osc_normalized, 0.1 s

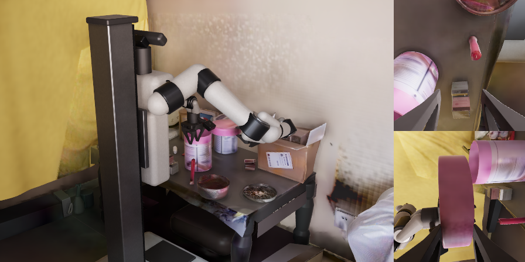R 409 -125 258, 8 99 -13, -1 -13 -99, 32. L 322 53 198, 1 0 -100, -100 0 -1, 44. Camera -1063 -1122 905, 72 60 -34, 64 -77 0

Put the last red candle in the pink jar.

[0.000, 0.000, 0.000, 0.000, 0.000, 0.000, 1.00, -0.027, -0.016, -0.038, 0.000, 0.000, 0.000, 0.00]
